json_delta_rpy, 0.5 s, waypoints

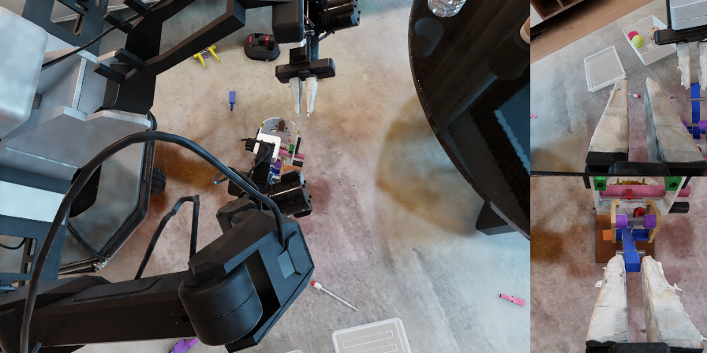R 296 -53 274, 15 63 -76, 97 -22 1, 11. L 371 42 390, -1 -98 -18, -94 7 -33, 16. Camera 298 -308 987, 0 33 -94, 100 0 0

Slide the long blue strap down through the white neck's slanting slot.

{"right": {"position": {"x": 3.3, "y": 13.9, "z": -24.6}, "rotation": {"roll": 1.0, "pitch": 0.0, "yaw": -0.4}, "grip": 0.00}, "left": {"position": {"x": 0.6, "y": -0.6, "z": 0.5}, "rotation": {"roll": 0.3, "pitch": -0.5, "yaw": -0.1}, "grip": 0.17}}
